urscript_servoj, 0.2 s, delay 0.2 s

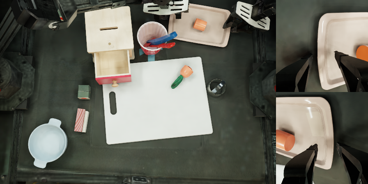R joints -74 -3 57 46 32 -11, 224 -310 24, 7 43 -90, -16 -89 -43, 33. L joints 25 47 -28 -2 46 -58, 263 -105 20, 15 -37 -92, -13 -93 35, 37. Camera -195 8 864, 20 0 -98, 3 -100 0
servoj([-1.2830, -0.0543, 0.9908, 0.7993, 0.5638, -0.1934]) # right
rq_move(119) # right
servoj([0.4411, 0.8132, -0.4867, -0.0395, 0.8080, -1.0141]) # left
rq_move(101) # left

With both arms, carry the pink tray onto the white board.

servoj([-1.2830, -0.0543, 0.9899, 0.7983, 0.5638, -0.1934]) # right
rq_move(118) # right
servoj([0.4332, 0.8184, -0.4963, -0.0376, 0.8136, -1.0148]) # left
rq_move(105) # left
